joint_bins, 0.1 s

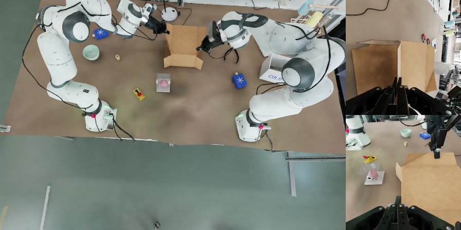R joints 3 -5 31 -141 75 139 -115, 396 -136 222, 0 72 -69, 100 1 0, 0. L joints -7 28 -26 -111 -67 144 27, 550 76 171, 1 -79 -61, 0 -61 79, 4. Camera -317 -10 1201, 26 1 -97, 6 -100 1

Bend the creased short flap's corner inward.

129 123 128 120 133 128 124 0 128 128 128 128 128 128 128 0
